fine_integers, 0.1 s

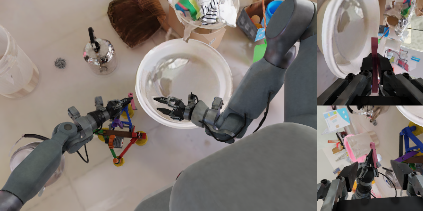R 369 -51 346, 70 61 -36, -44 -2 -90, 59. L 450 34 305, 24 -89 -40, 24 -34 91, 9. Camera 110 68 1198, 28 -14 -95, -44 -90 0
36927,-5146,34648,-16529,10492,-3852,5941,44976,3378,30485,19373,4025,786,870

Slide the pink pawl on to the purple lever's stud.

36906,-5119,34638,-16543,10473,-3856,6016,44699,4702,30556,20386,3202,1162,0
